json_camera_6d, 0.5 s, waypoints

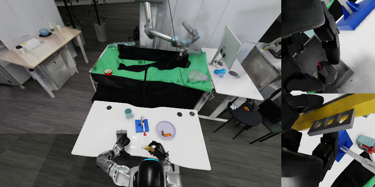R 69 440 965, -92 21 33, 0 -85 53, 27, tips -9 67 131, -8 104 129, -48 45 62. L -154 448 1103, -35 33 88, -81 37 -46, 33, tips 5 -67 132, 5 -106 131, -40 -46 63. Camera 1163, 2 -66 -75
{"right": {"position": [0.069, 0.440, 0.965], "rotation": [-0.391, -0.493, -0.778, 0.004, -0.845, 0.534], "gripper": 0.027, "thumb": [-0.009, 0.067, 0.131], "index": [-0.008, 0.104, 0.129], "middle": [-0.048, 0.045, 0.062]}, "left": {"position": [-0.154, 0.448, 1.103], "rotation": [0.480, 0.866, -0.139, -0.806, 0.372, -0.461], "gripper": 0.033, "thumb": [0.005, -0.067, 0.132], "index": [0.005, -0.106, 0.131], "middle": [-0.040, -0.046, 0.063]}}

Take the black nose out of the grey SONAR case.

{"right": {"position": [0.068, 0.440, 0.965], "rotation": [-0.390, -0.492, -0.779, 0.003, -0.846, 0.533], "gripper": 0.000, "thumb": [-0.009, 0.067, 0.131], "index": [-0.008, 0.104, 0.129], "middle": [-0.048, 0.045, 0.062]}, "left": {"position": [-0.092, 0.448, 1.072], "rotation": [0.662, 0.750, 0.010, -0.612, 0.547, -0.572], "gripper": 0.000, "thumb": [0.005, -0.068, 0.132], "index": [0.005, -0.106, 0.131], "middle": [-0.040, -0.046, 0.063]}}
